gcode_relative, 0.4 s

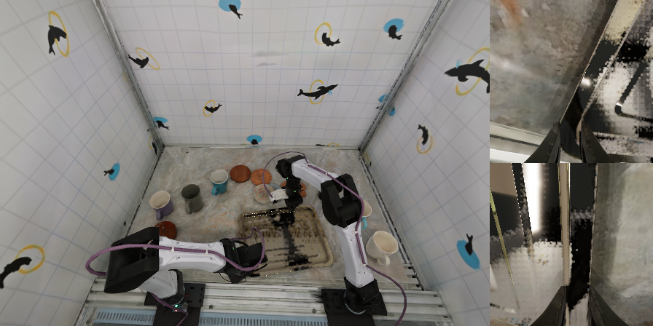R 348 -130 20, -24 -5 -97, 96 16 -25, 16. L 87 62 19, 13 -19 -97, 52 -83 23, 14. Camera -124 46 864, 66 3 -75, 4 -100 -1

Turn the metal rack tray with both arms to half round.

T1 G91 G1 X-0.5 Y0.1 Z-1.0 A0.1 B0.0 C0.2 S0.0
T2 G91 G1 X-1.1 Y-0.1 Z-2.5 A0.4 B0.4 C0.0 S0.0
